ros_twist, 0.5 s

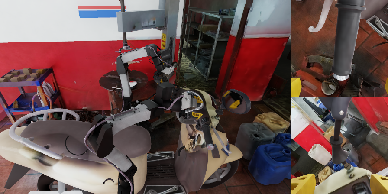R 361 -209 376, 98 -16 -9, -18 -77 -61, 53. L 296 251 299, 42 -1 -91, -73 -60 -33, 83. Camera 57 -787 817, 8 84 -53, 100 -9 0

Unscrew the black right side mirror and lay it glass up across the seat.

right_twist: {linear: {x: 0.026, y: 0.043, z: 0.023}, angular: {x: 0.12, y: -0.32, z: -0.19}}
right_gripper: {position: 0.047}
left_twist: {linear: {x: 0.000, y: -0.007, z: -0.001}, angular: {x: 0.04, y: 0.00, z: -0.06}}
left_gripper: {position: 0.083}
